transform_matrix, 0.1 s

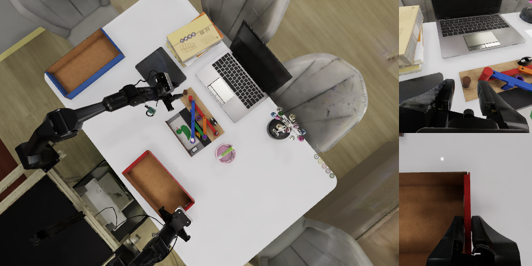R 311 -287 67, 40 3 -92, 5 -100 -1, 9. L 633 123 76, 73 -27 -63, -35 -94 0, 32. Camera 533 -142 1063, 6 7 -100, 77 -64 0
right matrix: 0.917 0.045 0.397 0.311 0.037 -0.999 0.028 -0.287 0.398 -0.011 -0.917 0.067; gripper: 0.009
left matrix: 0.590 -0.346 0.729 0.633 -0.215 -0.938 -0.271 0.123 0.778 0.003 -0.628 0.076; gripper: 0.032

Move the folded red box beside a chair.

right matrix: 0.913 0.038 0.405 0.312 0.021 -0.999 0.047 -0.324 0.407 -0.035 -0.913 0.075; gripper: 0.000
left gripper: 0.031
